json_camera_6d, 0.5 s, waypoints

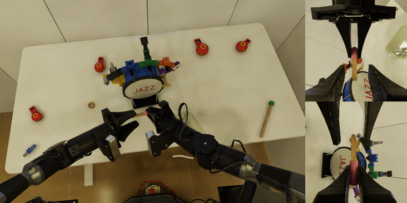R -5 34 683, -61 -39 69, -15 -79 -59, 12. L -59 54 675, 84 -41 36, 14 80 59, 37. Camera 868, -1 -43 -90
{"right": {"position": [-0.005, 0.034, 0.683], "rotation": [-0.777, 0.464, -0.425, -0.152, -0.794, -0.589], "gripper": 0.012}, "left": {"position": [-0.059, 0.054, 0.675], "rotation": [0.530, 0.445, -0.722, 0.136, 0.796, 0.590], "gripper": 0.037}}

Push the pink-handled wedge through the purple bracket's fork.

{"right": {"position": [-0.005, 0.032, 0.674], "rotation": [-0.772, 0.461, -0.439, -0.133, -0.791, -0.597], "gripper": 0.000}, "left": {"position": [-0.045, 0.042, 0.682], "rotation": [0.539, 0.434, -0.722, 0.147, 0.796, 0.587], "gripper": 0.038}}
